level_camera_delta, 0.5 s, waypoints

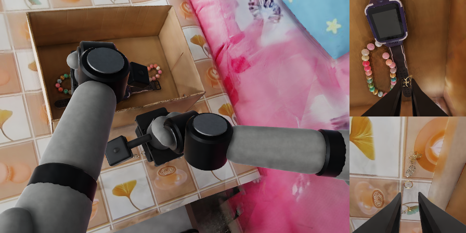R 145 598 177, 1 100 -1, -43 2 90, 24. L 5 584 274, -1 100 0, 18 0 -98, 12. Camera 629, 30 88 38, 95 -32 0

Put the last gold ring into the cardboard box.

R498503499500500500501 L503501503500500499513
